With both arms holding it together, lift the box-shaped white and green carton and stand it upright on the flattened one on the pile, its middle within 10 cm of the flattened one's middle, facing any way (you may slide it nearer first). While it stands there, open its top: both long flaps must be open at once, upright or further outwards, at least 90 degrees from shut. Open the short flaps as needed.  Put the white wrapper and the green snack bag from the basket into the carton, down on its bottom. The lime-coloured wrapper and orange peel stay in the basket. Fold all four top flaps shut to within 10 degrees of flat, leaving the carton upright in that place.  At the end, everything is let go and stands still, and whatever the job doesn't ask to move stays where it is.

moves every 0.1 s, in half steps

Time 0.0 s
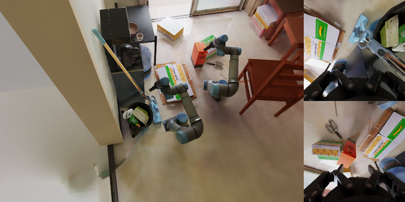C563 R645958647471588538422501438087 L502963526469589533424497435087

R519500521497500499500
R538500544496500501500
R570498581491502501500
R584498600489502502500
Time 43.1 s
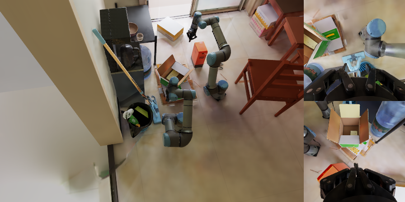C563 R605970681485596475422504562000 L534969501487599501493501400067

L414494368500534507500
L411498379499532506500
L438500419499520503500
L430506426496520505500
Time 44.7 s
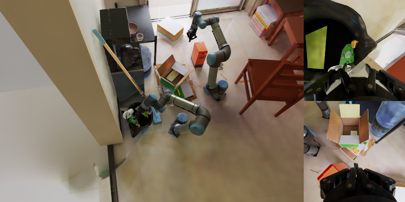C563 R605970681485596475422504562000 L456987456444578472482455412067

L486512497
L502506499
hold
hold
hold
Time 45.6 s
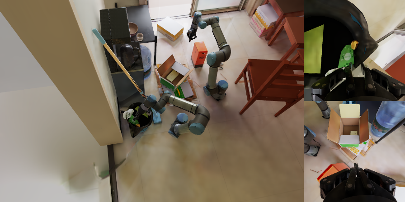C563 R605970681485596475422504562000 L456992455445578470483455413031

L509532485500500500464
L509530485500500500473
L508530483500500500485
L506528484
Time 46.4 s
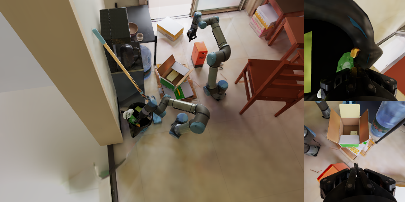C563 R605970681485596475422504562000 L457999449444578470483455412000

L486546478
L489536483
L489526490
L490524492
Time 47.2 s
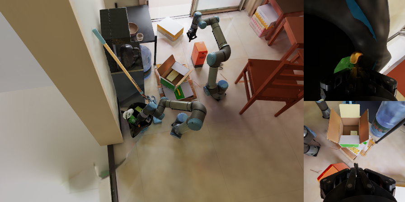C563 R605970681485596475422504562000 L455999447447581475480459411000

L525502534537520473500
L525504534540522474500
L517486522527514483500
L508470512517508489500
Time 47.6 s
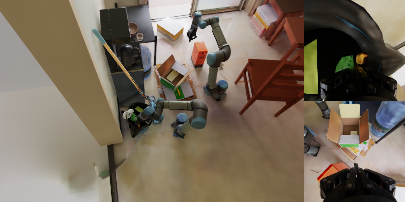C563 R605970681485596475422504562000 L459999452457590498466482408000

L498448511506502494500
L494442513506500494500
L491436537510496486500
L490438554517494479500
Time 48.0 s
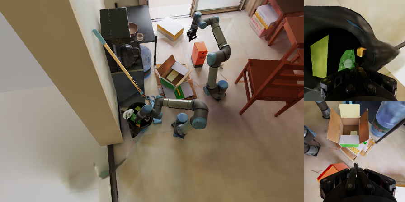C563 R605970681485596475422504562000 L458999454461592501465486407000

L489448560518494476500
L492462546514496481500
L495480525508498490500
L498492511
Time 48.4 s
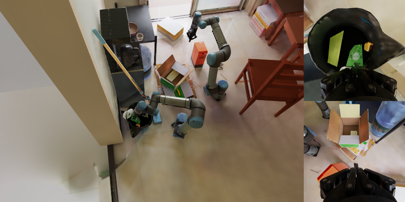C563 R605970681485596475422504562000 L456994463473596509467500406000

hold
hold
hold
hold
L503510498497502499540
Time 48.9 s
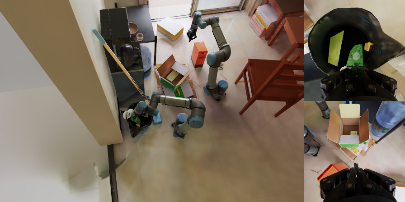C563 R605970681485596475422504562000 L456994463473596510467500406000

L508520497497504499540
L511528495498508501540
L512526497499508503540
L512526497498508501540
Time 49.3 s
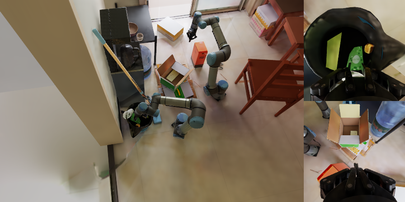C563 R605970681485596475422504562000 L458998463473596510464499407039

L511526498498506501540
L508526497498506501528
L506526498498506501516
L500530500
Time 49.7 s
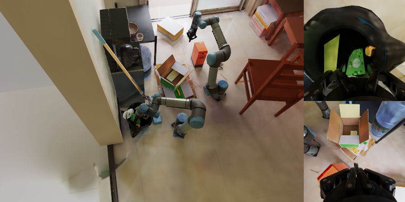C563 R605970681485596475422504562000 L460999462473596510460498408079

L497538502
L492544503
L491542504
L492526503
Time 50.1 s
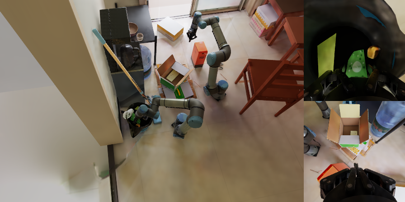C563 R605970681485596475422504562000 L458999463473596509459497409080

L497512502
hold
hold
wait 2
L500500500500500500460
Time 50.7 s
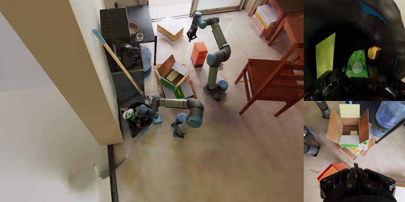C563 R605970681485596475422504562000 L458999463473596509459497409080

L500500500500500500460
L500500500500500500460
L500500500500500500460
L500500500500500500460
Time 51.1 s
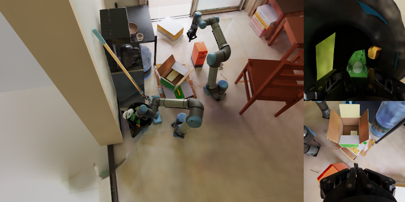C563 R605970681485596475422504562000 L458999463473596509459497409058

L500500500500500500460
L500500500500500500460
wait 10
L506482498
L509464496
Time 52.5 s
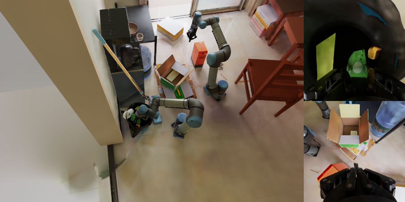C563 R605970681485596475422504562000 L458999463473596509459497409058

L509438496
L503428498
L500408500
L500396500
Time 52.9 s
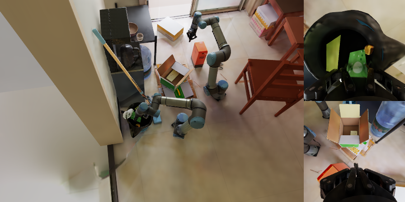C563 R605970681485596475422504562000 L460997462473596509459498409058

L500404500
L499426498
L499462498
L497482499
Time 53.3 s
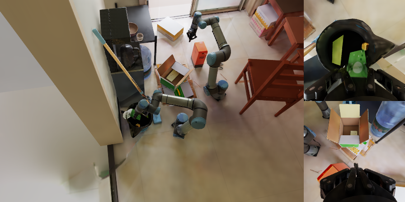C563 R605970681485596475422504562000 L459985462473596509459497409058

hold
hold
L528488499501494497490
L557478499499488496490
L603460497499478491490
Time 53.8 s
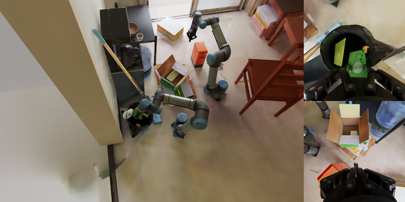C563 R605970681485596475422504562000 L466983462475596508464498407058

L627452496500472488490
L648446499500466486490
L649446506500466486490
L645452525500464488490
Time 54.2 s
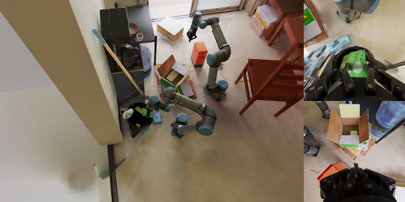C563 R605970681485596475422504562000 L491974463482598503483500401058

L640458540500464488490
L631472565499462491490
L623478580500462493490
L614490602501460494490
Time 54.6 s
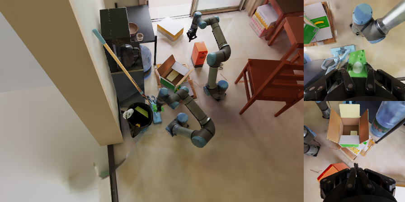C563 R605970681485596475422504562000 L515969474488599499507500400058

L608494611502462496490
L570498578501474497490
L562500584501476497490
L562506598499472496490
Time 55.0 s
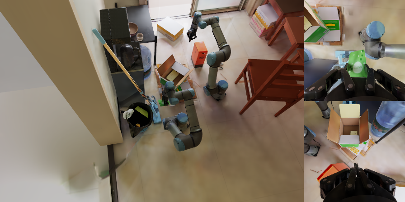C563 R605970681485596475422504562000 L527969488490599498523500403058

L577512641499466496490
L568516644499466496490
L553520651499470496490
L544522655498472494490
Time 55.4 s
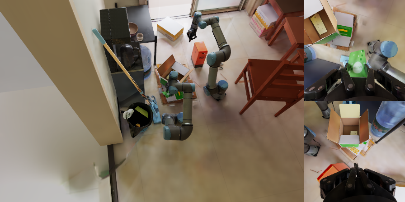C563 R605970681485596475422504562000 L540972513493600496543499410058

L536526658497474495490
L535526661498472494490
L534528662498474494490
L533528660498474494490
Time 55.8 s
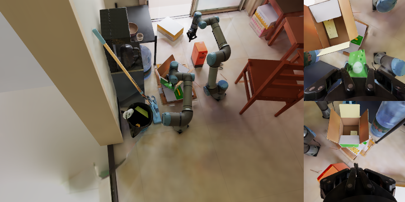C563 R605970681485596475422504562000 L547977546498600493559495419058

L533528660497474495490
L533528660497472495490
L532530656497474495490
L531534650498476494490
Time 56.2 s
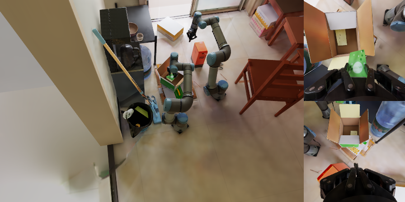C563 R605970681485596475422504562000 L552983574503600491571492430058

L527552623496480493490
L523566602496482493490
L517596563493488493490
L516614542493492490490
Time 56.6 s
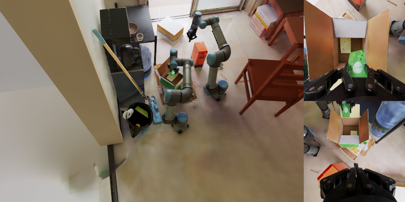C563 R605970681485596475422504562000 L556996591508599489577487438058

L513642513492498488490
L511652502492498488490
L511646491494500494490
L512630485
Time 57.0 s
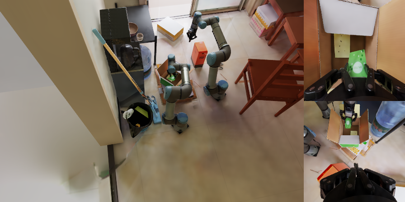C563 R605970681485596475422504562000 L559999591514598485577480439058

L514614481
L514608481
L510586486
L510566489
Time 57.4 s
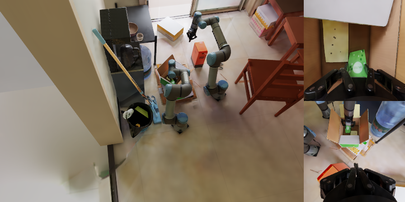C563 R605970681485596475422504562000 L561999588514598485577480439058

L506548491
L506546491
L503530493
L502514496
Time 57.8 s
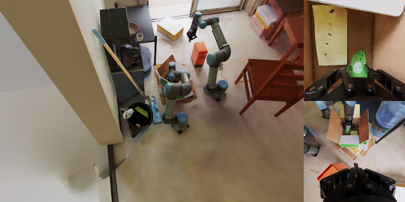C563 R605970681485596475422504562000 L561999587514598485577480439058

hold
hold
hold
L502500499499500498514
L500500500499500498512
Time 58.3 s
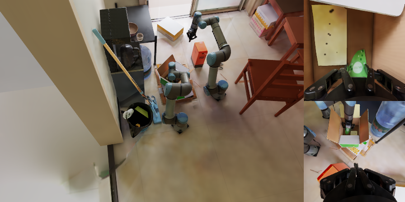C563 R605970681485596475422504562000 L562999587514598484577479439059

L500500500499500498512
L499500503500500500509
hold
hold
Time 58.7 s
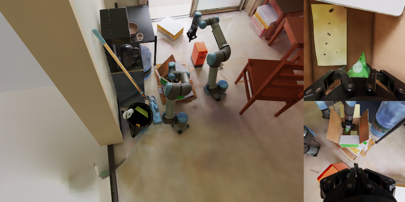C563 R605970681485596475422504562000 L562999587514598484577479439070

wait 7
L496470505
L492440510
L484404515504500502500
L479392516506500506500
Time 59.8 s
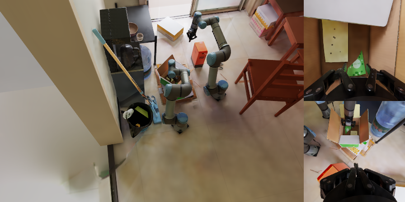C563 R605970681485596475422504562000 L560999589514598485577480439070

L470370517513500513500
L463356517518500520500
L456356498516500518500
L451366479511500514500
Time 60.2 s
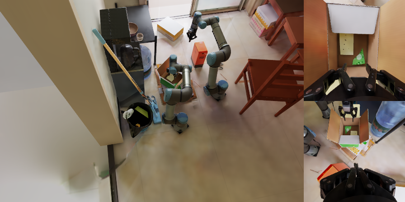C563 R605970681485596475422504562000 L554999590504600493578493438070

L444378458506500506500
L438380449
L449406454
L463428465
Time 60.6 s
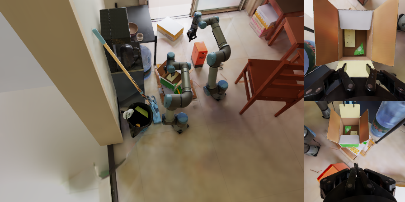C563 R605970681485596475422504562000 L544992582502600495578495438070

L482466483
L490484492
hold
hold
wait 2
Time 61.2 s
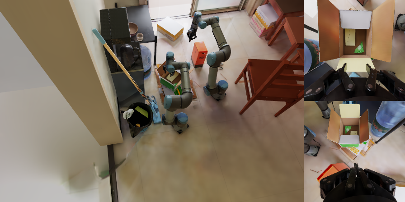C563 R605970681485596475422504562000 L542989581502600495578496438070

L488502482500500500460
L474504464500500500460
L464506452498500501460
L462506453498498501460
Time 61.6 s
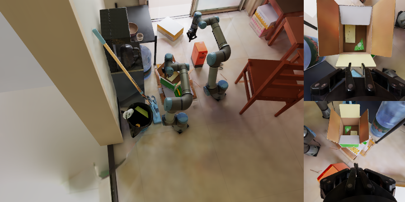C563 R605970681485596475422504562000 L538990575502600495578496438034

L464506452498498501462
L463506450500500500470
L465510454500500500483
L468514459
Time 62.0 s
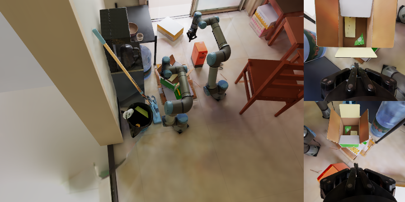C563 R605970681485596475422504562000 L531991566501600495578496438000

L479534471
L490550480
L501562494
L507560503
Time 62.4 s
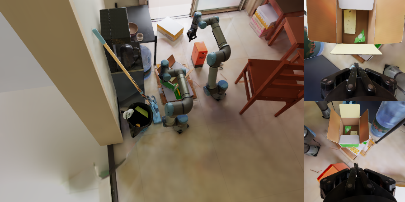C563 R605970681485596475422504562000 L530998563501600495579496438000

L522534526
L534512542
L548486562
L554482568
